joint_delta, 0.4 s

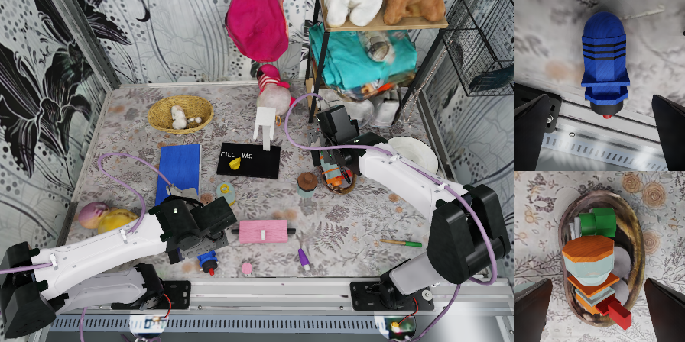R joints 27 89 64 -26 22 8, 365 -185 121, 68 -7 -73, 12 -97 20, 82. L joints -59 64 46 -68 -19 -78, 104 177 84, 32 13 -94, 33 -94 -2, 90. Camera -117 6 852, 50 3 -86, 1 -100 -3

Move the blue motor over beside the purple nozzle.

R500500500500500500499 L499495486526452469501
